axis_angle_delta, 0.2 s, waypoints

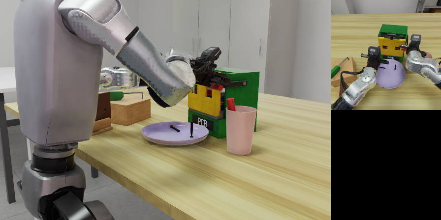R 409 -100 170, 93 -16 -31, 17 98 0, 0. L 376 69 172, 99 -16 -1, 16 99 0, 0. Camera -265 -676 291, 61 76 -22, 78 -62 0

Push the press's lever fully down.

right position: -0.6 0.1 0.4; rotation: -0.27 0.91 0.31 2.0
left position: 0.0 0.0 0.0; rotation: -0.37 -0.10 -0.92 0.1; gripper: 4.1
